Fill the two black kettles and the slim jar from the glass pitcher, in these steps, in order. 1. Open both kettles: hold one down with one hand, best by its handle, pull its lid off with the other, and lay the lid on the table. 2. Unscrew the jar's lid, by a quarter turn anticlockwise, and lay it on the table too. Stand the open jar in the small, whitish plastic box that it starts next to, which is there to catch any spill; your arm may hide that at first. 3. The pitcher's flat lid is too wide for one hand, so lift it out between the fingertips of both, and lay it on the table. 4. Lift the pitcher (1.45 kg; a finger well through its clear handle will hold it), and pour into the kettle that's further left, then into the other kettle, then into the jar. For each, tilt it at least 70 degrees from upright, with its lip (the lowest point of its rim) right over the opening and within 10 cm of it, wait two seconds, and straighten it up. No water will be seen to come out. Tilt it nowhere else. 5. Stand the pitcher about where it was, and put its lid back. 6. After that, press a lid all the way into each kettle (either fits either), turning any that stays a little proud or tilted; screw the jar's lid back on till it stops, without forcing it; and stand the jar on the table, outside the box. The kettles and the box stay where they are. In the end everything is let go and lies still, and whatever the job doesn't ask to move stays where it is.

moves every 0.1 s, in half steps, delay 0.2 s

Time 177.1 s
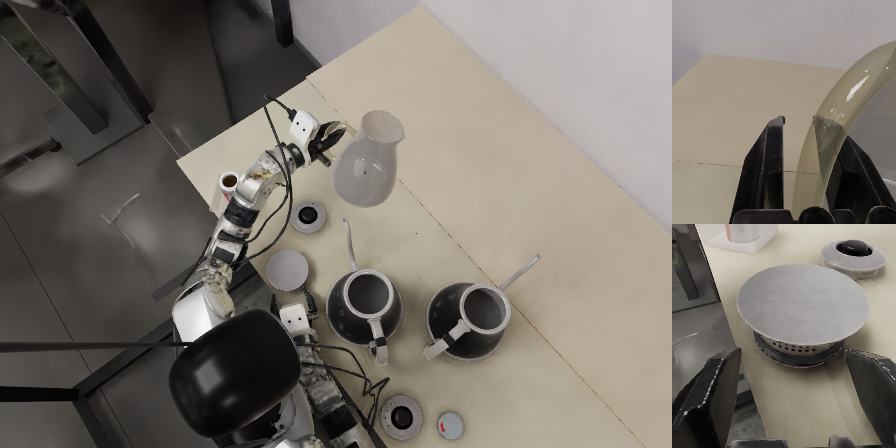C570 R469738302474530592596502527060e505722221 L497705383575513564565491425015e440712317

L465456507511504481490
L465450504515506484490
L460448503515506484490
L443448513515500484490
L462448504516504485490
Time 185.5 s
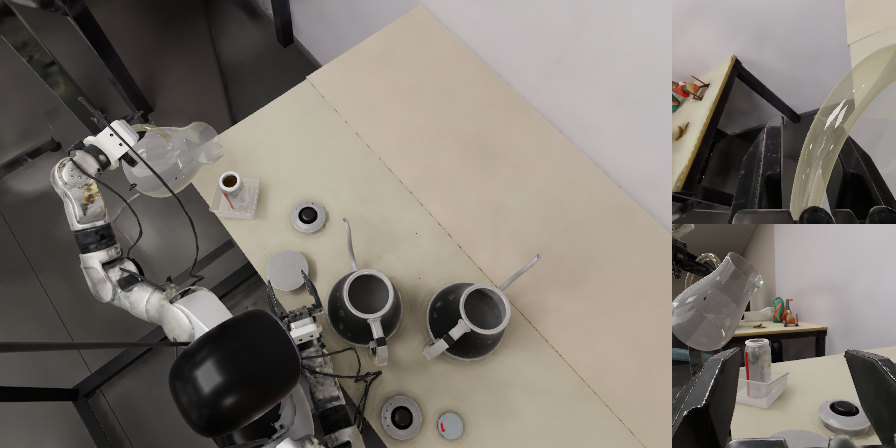C570 R471709301469465588594503534060e500724220 L405685374546528585556564448015e398695296

L500508490509492544487
L495504496509488542488
L492498501508484536489
L485496504507482530489
L481496506505482526490
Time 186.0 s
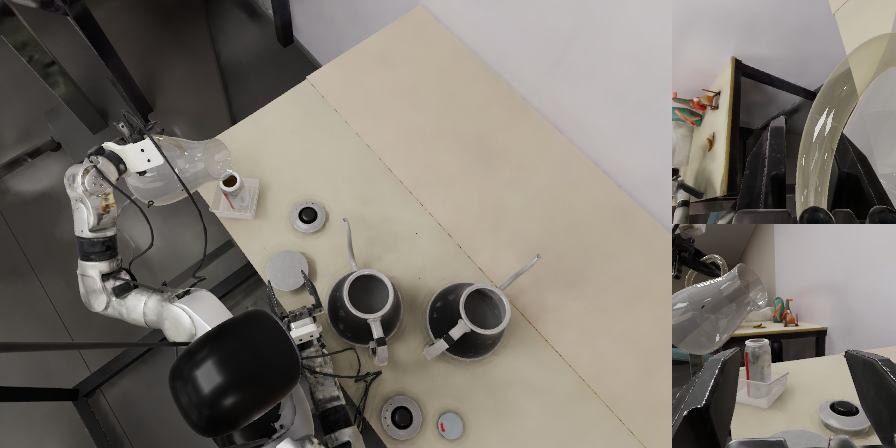C570 R471709301469465588594503534060e500724220 L412685370540538584530581450012e396694292

L480494507508482526490
L480490507508482526490
L474492508509482522490
L467492511508482513490
L462494511508480506490
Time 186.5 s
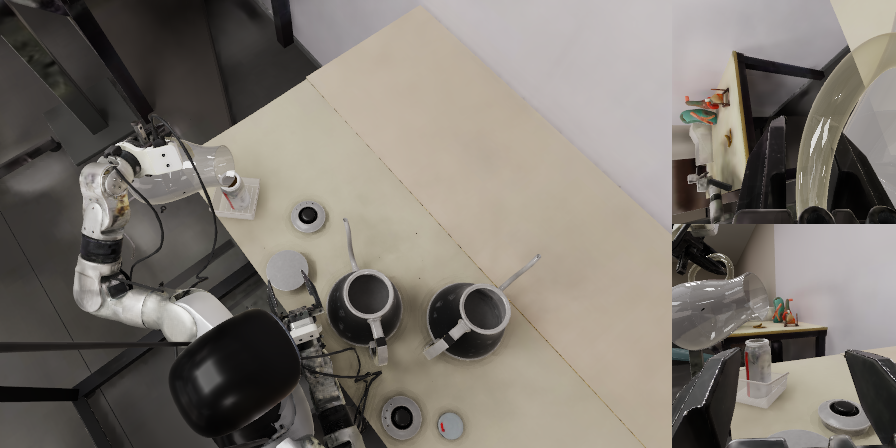C570 R471709301469465588594503534060e500724220 L416685369532543584513586451012e395692292

L459494512508480503490
L459494512506482502490
L456494512506482502490
L463494510504484501490
L479494505504490501490
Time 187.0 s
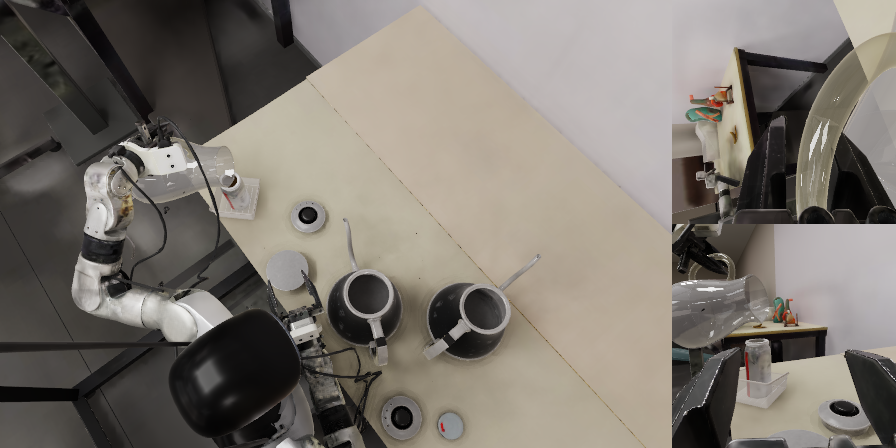C570 R471709301469465588594503534060e500724220 L415685369528543585511587452012e395691292

L489496502
L494496501
hold
hold
hold
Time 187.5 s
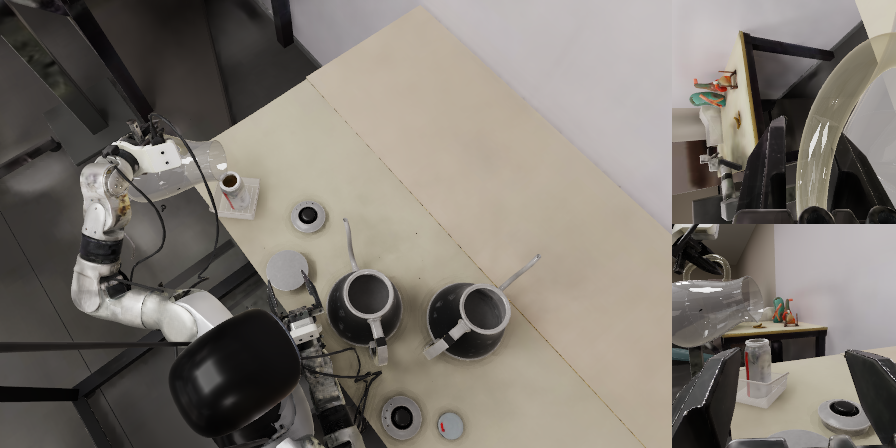C570 R471709301469465588594503534060e500724220 L412684370523542588513588454012e395691291

hold
hold
hold
hold
hold
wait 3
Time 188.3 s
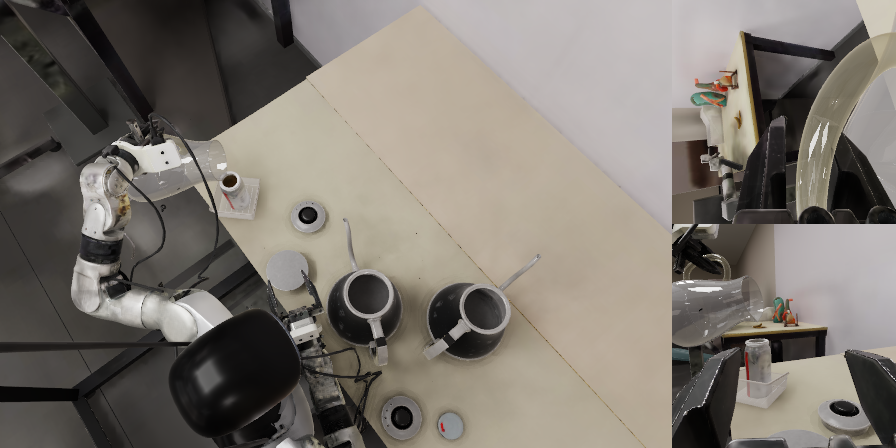C570 R471709301469465588594503534060e500724220 L412684370523542588513588455012e395691291

hold
hold
hold
hold
hold
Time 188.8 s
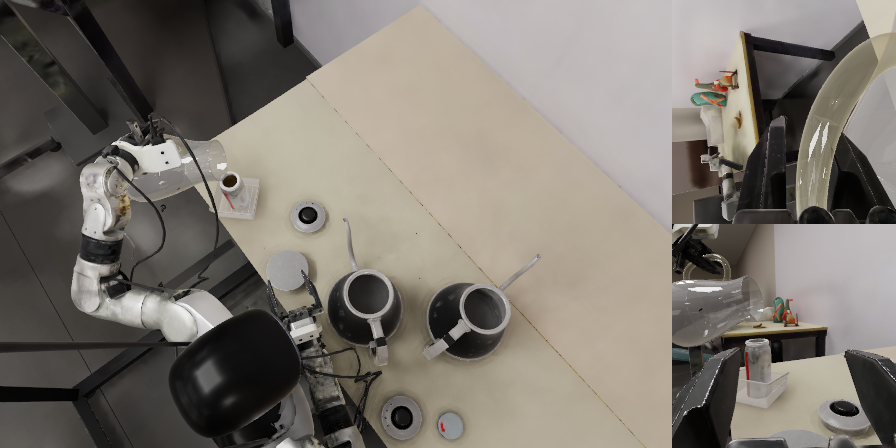C570 R471709301469465588594503534060e500724220 L412684370523542588513588455012e395691291

hold
hold
hold
hold
hold
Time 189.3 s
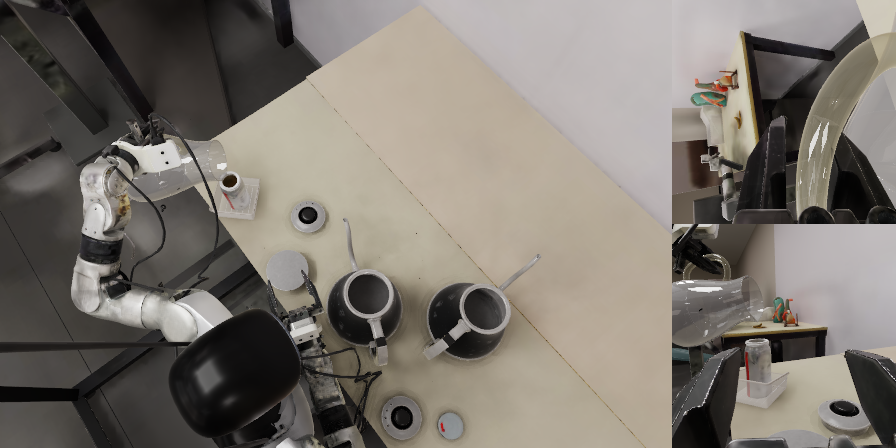C570 R471709301469465588594503534060e500724220 L412684370523542588513588455012e395691291

hold
hold
hold
hold
R502520497485502496500 L484504498500500483490
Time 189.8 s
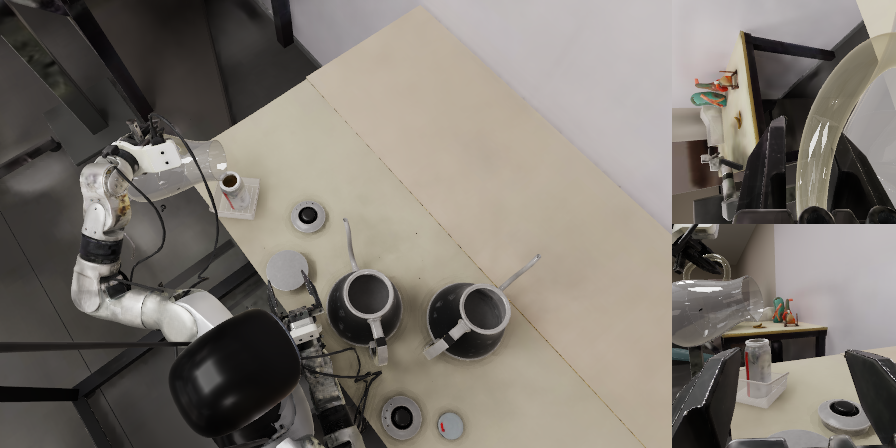C570 R471709301469465588594503534060e501724220 L412684370523542588513588455012e395691291

R504540491472504491500 L468508499501500468490
R507552488461504489500 L458512499501498456490
R504552488461504489500 L464510498502502454490
R504554488460504490500 L471508499503504452490
R507554488460504487500 L474506501503506452490
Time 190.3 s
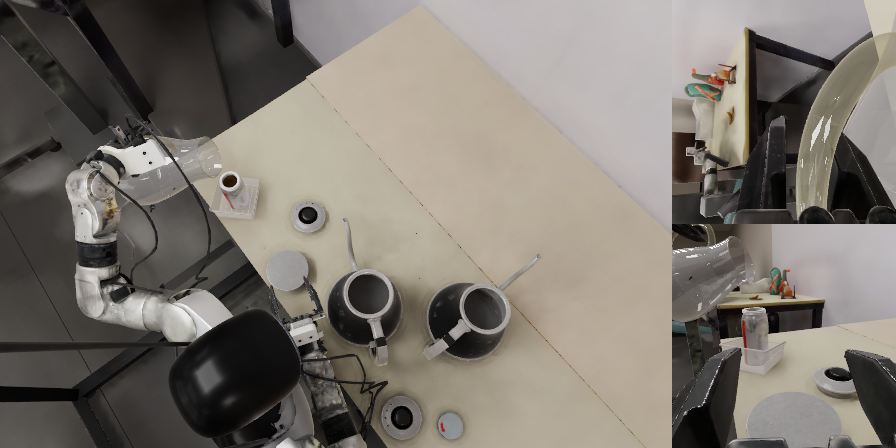C570 R472715300469481593595502532060e503722217 L404686370527536589530585456012e395695290

R507556488460506487495 L478506503502508454490
R507556488460506487495 L481504506503508452490
R504556491463504490500 L487502508503508452490
R505556494467502491500 L493498510506510452490
R500556500473502493500e491508508 L499492514507512453490
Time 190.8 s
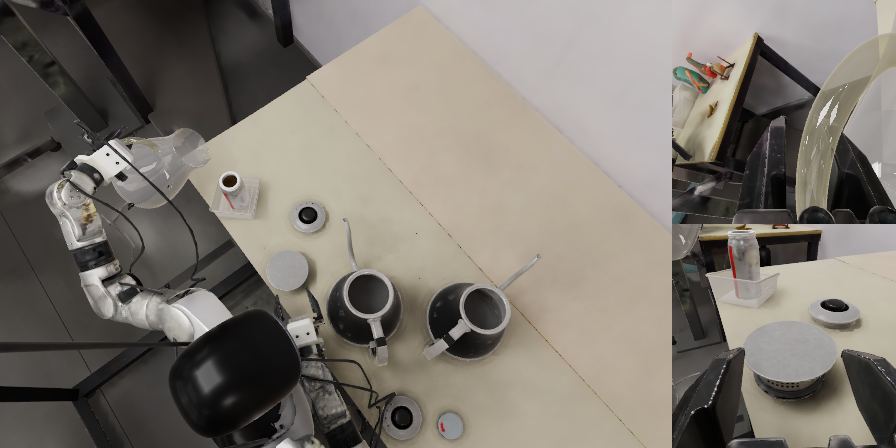C570 R472727298472513595596502528056e506720214 L394690371533525591559570460012e398700291

R499556504479502495500e486512512 L503488517507510453490
R504542505485502496500 L507484520506510455490
R509524502494502495500 L515482521506510455490
R504508501 L518480526506510452490
R504502501 L521478528506508452490
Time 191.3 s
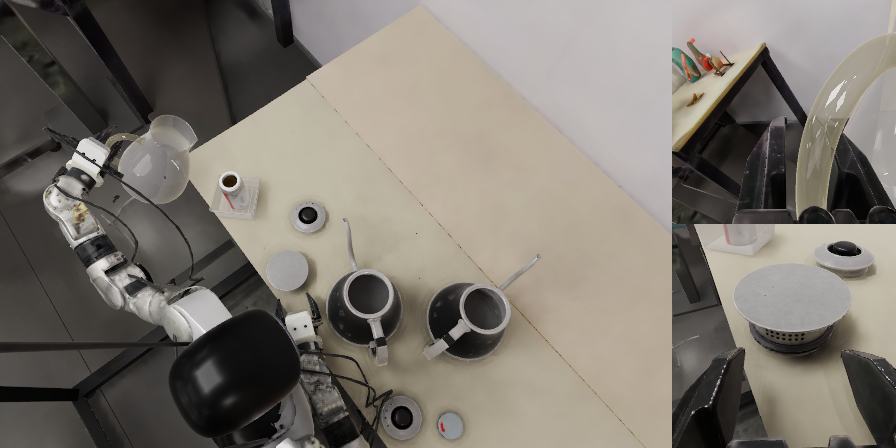C570 R472737298474529592596503526055e505721216 L388694374536512593581546463012e400701296

L527476537506506455490
L531476543506506455490
L543476557507506458490
L556472566510504460490
L573472569511504468490
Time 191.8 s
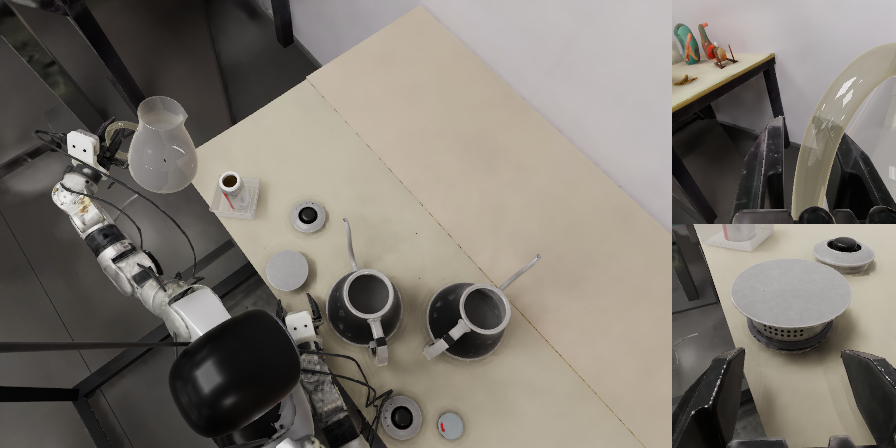C570 R472738299474530592596503526055e505721216 L385697381529500596595515471014e404702302

L586468566512506477490
L594462565512510484490
L605454553516516492490
L615448543517518497490
L623444536519522501490
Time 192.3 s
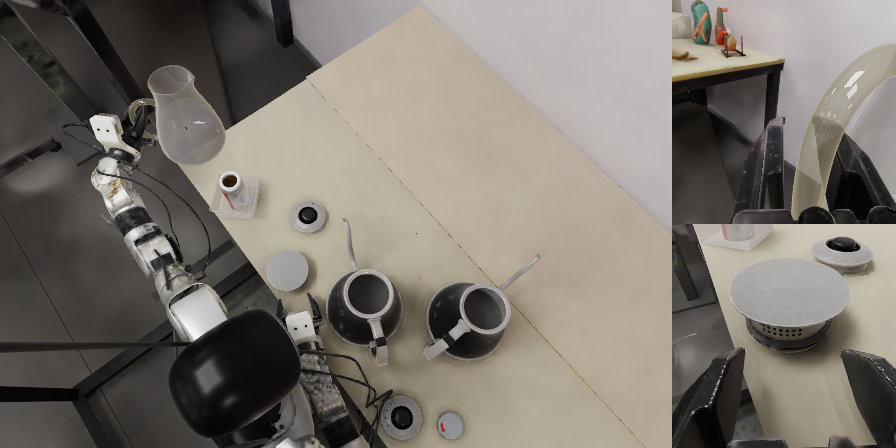C570 R472738299474530592597503526055e505721216 L393702395517496598598489483014e412703310

L604440525519524504490
L606436511522528504490
L612436500524528505490
L634434500525534503490
L616428498525534503490
